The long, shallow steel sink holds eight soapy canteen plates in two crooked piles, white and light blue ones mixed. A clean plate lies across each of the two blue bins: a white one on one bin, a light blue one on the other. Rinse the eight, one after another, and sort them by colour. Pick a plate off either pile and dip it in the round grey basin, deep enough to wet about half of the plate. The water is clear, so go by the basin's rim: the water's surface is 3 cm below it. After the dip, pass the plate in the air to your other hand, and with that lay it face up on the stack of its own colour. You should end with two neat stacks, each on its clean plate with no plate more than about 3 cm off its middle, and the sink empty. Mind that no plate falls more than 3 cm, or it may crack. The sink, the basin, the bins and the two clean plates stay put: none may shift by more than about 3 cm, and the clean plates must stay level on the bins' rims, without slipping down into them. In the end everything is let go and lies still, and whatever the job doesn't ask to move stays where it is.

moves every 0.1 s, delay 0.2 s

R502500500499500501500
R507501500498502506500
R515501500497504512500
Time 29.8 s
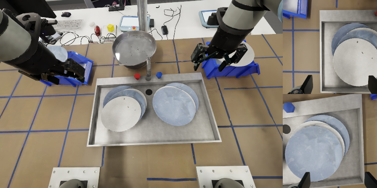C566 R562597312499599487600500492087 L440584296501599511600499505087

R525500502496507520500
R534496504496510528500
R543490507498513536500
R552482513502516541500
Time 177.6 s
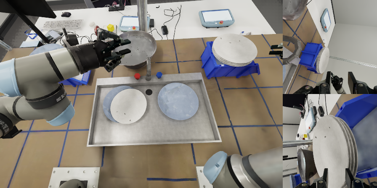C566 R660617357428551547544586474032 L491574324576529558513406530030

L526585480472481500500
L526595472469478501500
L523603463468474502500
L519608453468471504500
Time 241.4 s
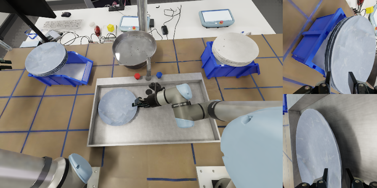C566 R484666300419558498558581500019 L323612344554571545556430543031

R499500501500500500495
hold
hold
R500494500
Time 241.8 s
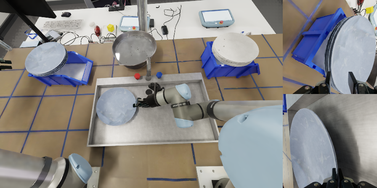C566 R483666300419558498558581500005 L323612344554571545556430543031

R500488500
R500482500
R500477500
R500474500
R500475500
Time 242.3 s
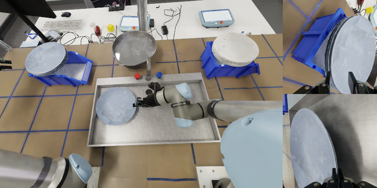C566 R483663300419558498558581500005 L323612344554571545556430543031

R500480500
R500486500
R500491500
R500495500
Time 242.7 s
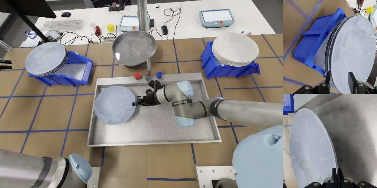C566 R483658300419558498558581500005 L323612344554571545556430543031

R500496500
R500498500
hold
hold
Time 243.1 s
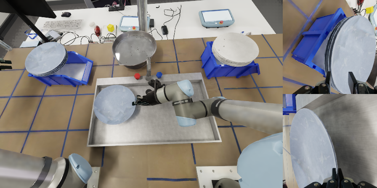C566 R483657300419558498558581500005 L323612344554571545556430543031

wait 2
R499500497501500499496
R494497489501501496496
R488492478501503491496
R483485466503506486496
R479477456505510482496
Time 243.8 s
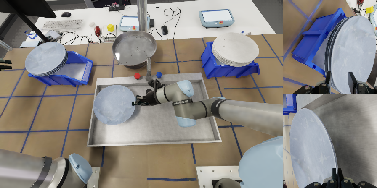C566 R482657299420560499560580501004 L323612344554571545556430543031

R478467448507515481496
R480456443510520482496
R485445441512524486496
R490437442514527491496
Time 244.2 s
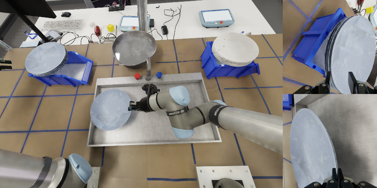C566 R477651288430571508571570498004 L323612344554571545556430543031

R496432445515528496496
R501433450514527501496
R504439458512523504496
R505452468509518505496
